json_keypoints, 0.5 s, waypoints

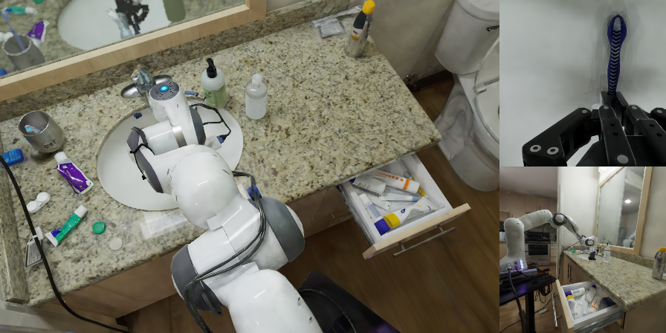R 665 -310 -98, -6 2 -100, 33 95 0, 11. Camera 195 -18 979, 26 -33 -91, -78 -62 0
{"arm": {"points": [672.5, -312.2, 21.8, 660.3, -324.9, -97.9, 670.4, -295.7, -98.0]}}

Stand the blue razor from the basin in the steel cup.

{"arm": {"points": [675.7, -310.5, 71.3, 665.7, -317.9, -48.5, 672.3, -299.0, -48.5]}}
